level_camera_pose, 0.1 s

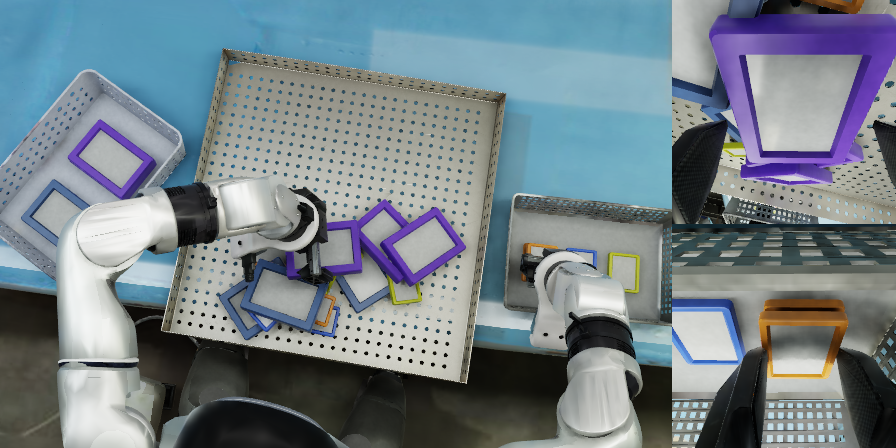R 276 940 130, 5 95 32, -99 1 11, 38. L -19 913 151, 36 93 -10, -8 14 99, 82. Camera 966, 0 98 19, 100 0 0
R569735283505595532401501511038 L495728288536593490492514599082

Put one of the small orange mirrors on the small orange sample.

R569736283504594532401501511022 L495730287535593490492514599082
